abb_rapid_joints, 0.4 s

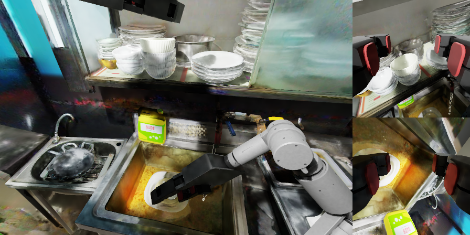R joints 144 -94 47 94 56 -93 49, 471 32 266, 7 64 -77, -35 73 58, 106. L joints -44 73 -23 -101 -70 78 -53, 618 53 863, 84 -51 -21, -55 -79 -28, 106. Torso joints 570. Base. Head 0 35. Camera 131 0 876, 81 1 -58, 1 -100 0
T_ROB_R: MoveAbsJ [143.7,-94.3,46.9,93.9,56.2,-93.2,48.8], vmax, fine, tool0;
T_ROB_R: g_MoveTo 106.0;
T_ROB_L: MoveAbsJ [-44.1,72.6,-23.1,-101.2,-70.1,77.6,-52.8], vmax, fine, tool0;
T_ROB_L: g_MoveTo 106.0;
Set_torso [570.4];
Set_base [0.0,0.0,0.0];
Set_head [0.0,35.4];

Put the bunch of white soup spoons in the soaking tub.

T_ROB_R: MoveAbsJ [148.2,-96.9,25.0,81.7,48.0,-77.9,52.0], vmax, fine, tool0;
